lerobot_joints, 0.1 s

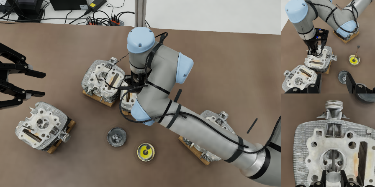R joints 40 -32 77 -98 114 -119, 540 -40 146, 0 -2 -100, 0 100 -2, 26. L joints -58 -108 -135 -111 -135 2, 382 196 473, 18 -65 -74, -98 -16 -10, 44. Camera 210 -29 846, 40 -1 -92, 4 -100 3
{"right_j1.pos": 39.7, "right_j2.pos": -32.2, "right_j3.pos": 77.1, "right_j4.pos": -97.9, "right_j5.pos": 114.0, "right_j6.pos": -119.4, "right_grip.pos": 29, "left_j1.pos": -57.7, "left_j2.pos": -108.4, "left_j3.pos": -135.5, "left_j4.pos": -110.8, "left_j5.pos": -134.7, "left_j6.pos": 2.4, "left_grip.pos": 51}

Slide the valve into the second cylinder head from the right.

{"right_j1.pos": 39.1, "right_j2.pos": -32.7, "right_j3.pos": 76.7, "right_j4.pos": -96.9, "right_j5.pos": 113.6, "right_j6.pos": -118.8, "right_grip.pos": 0, "left_j1.pos": -57.7, "left_j2.pos": -108.4, "left_j3.pos": -135.5, "left_j4.pos": -110.8, "left_j5.pos": -134.7, "left_j6.pos": 2.4, "left_grip.pos": 50}
